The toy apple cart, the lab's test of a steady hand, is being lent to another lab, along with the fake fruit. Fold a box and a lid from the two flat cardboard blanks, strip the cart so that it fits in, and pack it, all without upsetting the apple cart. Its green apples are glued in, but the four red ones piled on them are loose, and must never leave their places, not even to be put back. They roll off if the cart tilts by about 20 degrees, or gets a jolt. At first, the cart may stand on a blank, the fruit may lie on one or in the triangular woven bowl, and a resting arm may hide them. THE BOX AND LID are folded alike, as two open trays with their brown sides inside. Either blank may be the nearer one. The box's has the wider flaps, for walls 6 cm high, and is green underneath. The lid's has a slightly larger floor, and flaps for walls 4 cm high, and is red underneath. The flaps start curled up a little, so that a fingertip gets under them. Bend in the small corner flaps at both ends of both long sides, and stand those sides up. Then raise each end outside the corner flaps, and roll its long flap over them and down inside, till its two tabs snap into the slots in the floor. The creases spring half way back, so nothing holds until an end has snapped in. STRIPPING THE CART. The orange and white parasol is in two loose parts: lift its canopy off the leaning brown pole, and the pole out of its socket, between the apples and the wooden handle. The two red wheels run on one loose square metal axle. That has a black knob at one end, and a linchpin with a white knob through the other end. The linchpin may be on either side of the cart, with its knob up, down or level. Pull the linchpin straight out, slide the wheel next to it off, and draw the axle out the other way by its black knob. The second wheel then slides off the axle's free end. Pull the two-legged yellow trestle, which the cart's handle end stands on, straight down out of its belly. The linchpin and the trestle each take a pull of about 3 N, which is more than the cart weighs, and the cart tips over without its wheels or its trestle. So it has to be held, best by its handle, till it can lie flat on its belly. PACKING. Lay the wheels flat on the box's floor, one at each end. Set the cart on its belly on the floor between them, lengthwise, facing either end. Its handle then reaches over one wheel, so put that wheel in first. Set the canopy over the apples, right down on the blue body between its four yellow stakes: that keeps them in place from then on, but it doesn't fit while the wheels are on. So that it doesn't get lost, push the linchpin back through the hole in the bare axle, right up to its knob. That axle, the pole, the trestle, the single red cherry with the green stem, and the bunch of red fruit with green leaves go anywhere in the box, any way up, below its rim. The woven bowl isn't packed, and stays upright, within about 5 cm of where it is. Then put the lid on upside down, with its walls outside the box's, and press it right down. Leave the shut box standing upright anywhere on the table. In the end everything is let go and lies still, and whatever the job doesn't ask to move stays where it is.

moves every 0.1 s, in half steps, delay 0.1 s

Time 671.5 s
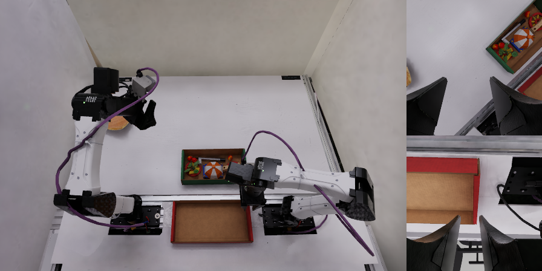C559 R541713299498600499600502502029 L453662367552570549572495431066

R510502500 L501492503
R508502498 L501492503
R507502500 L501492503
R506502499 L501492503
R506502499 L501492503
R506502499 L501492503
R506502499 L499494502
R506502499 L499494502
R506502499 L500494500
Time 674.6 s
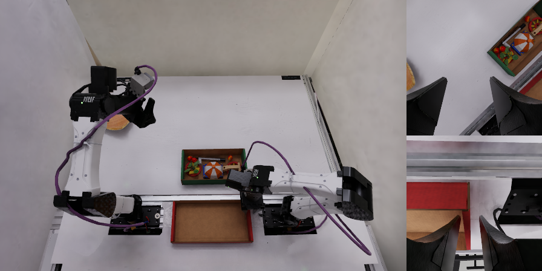C559 R543728299500600499600500502029 L453659367552568552572497431066

R488502511501500506500 L501514498
R493502507501500503500 L499514497
R498502503500502500500 L501512498
R498502503 L501512498
R498502503 L501510498
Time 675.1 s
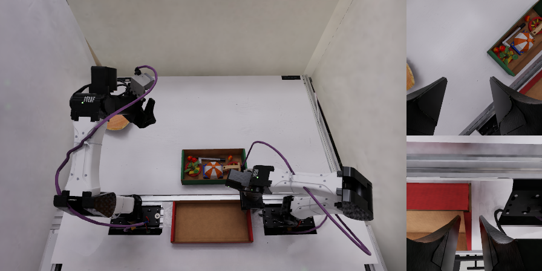C559 R543728299500600499600500502029 L453660367552568551572496431066

R498502503 L501510498
R497502505 L501510498
R498502503 L501510498
R498502503 L498508499
R498502503 L498504499
R498500503
R498500503
R498500503
R498500503
R498500503
R498500503
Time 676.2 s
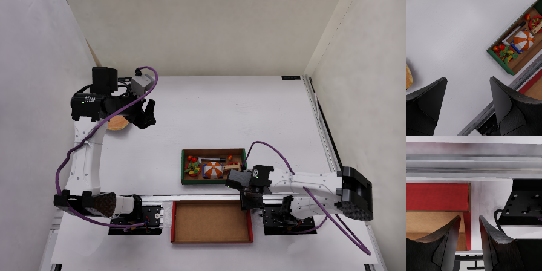C559 R543728299500600499600500502029 L453661367552569550572496431066

R498500503
hold
hold
hold
hold
R494500501499500502490
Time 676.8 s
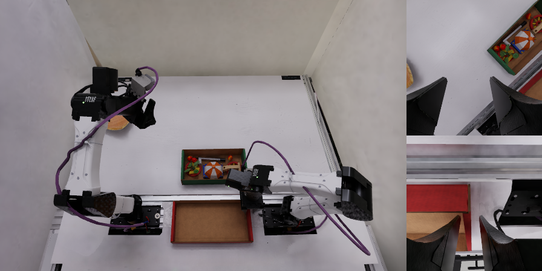C559 R543728299500600499600500501029 L453661367551569550573496432066

R494500501499500502490 L500498500
R494500501499500502473
R496498499499500502479
R496498499499500502488
R497498498499500502492
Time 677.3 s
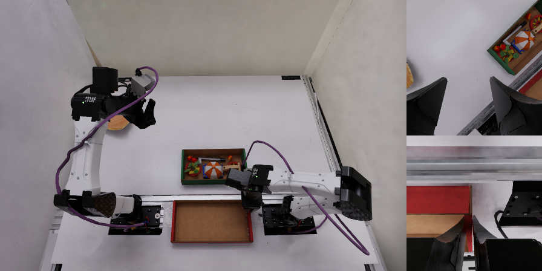C559 R543728300500600499600500501008 L453661367551569551573496432066

R497498498499500502492
R497498498499500502492
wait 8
R489472502503500507492
R478444507505500513492
R481416506505500513492
R487394505504500512492
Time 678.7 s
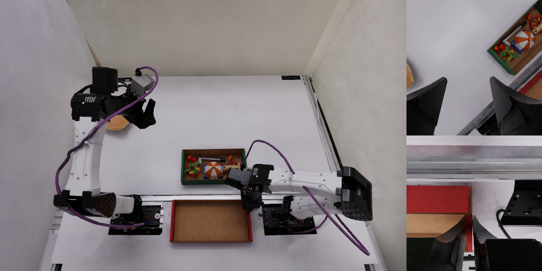C559 R541724300497600500600503501008 L453661367551569551573496432066

R500420500
R514426500498498496492
R521428505497498491492
R516412518498498492492
R510404528499496494492
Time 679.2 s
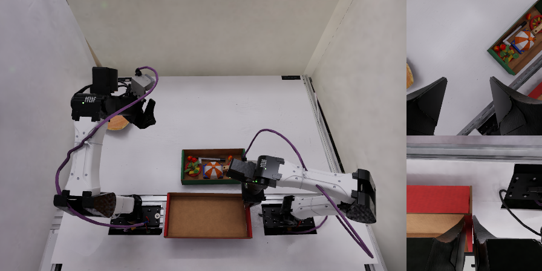C559 R539709303493600501600507500008 L453661367551569551573496432066

R513412538509488494492
R516418547521482495492
R511428558533476498492
R504436573540474501492
R502454564536480500492
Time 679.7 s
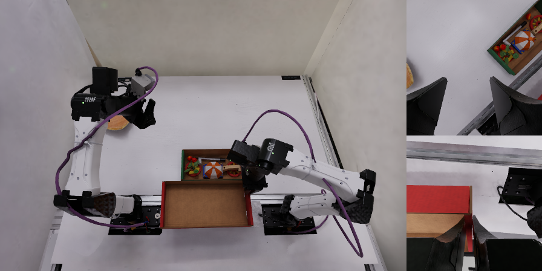C559 R538695310490599509599509505008 L453661367551569551573496432066

R500458575540478501492
R497454583544478503492
R495458572538482504492
R487450580543480508492
R483444585548478511492
